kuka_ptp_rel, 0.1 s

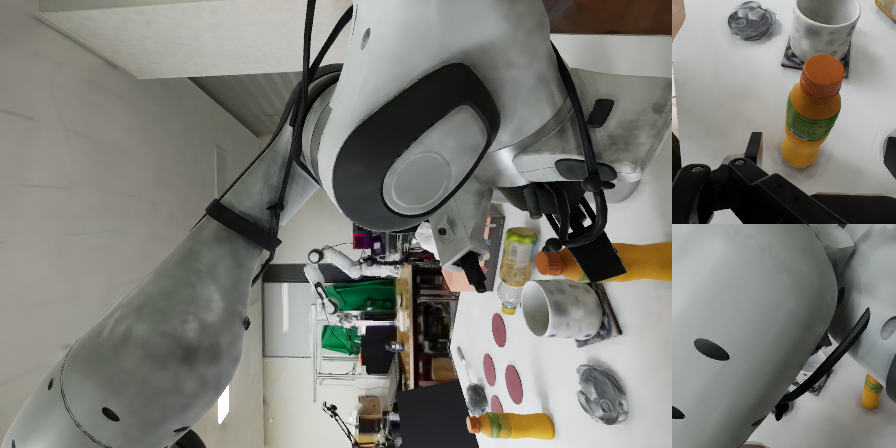R joints -57 50 -1 -89 36 97 26, 402 -378 140, 19 74 -64, 97 -23 2, 84. Camera 102 -614 386, 81 58 7, 5 6 -100

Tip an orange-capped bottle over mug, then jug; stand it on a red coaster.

PTP_REL {A1 0.06, A2 0.11, A3 -0.07, A4 0.21, A5 0.03, A6 -0.19, A7 0.05}
GRIP(83.9)
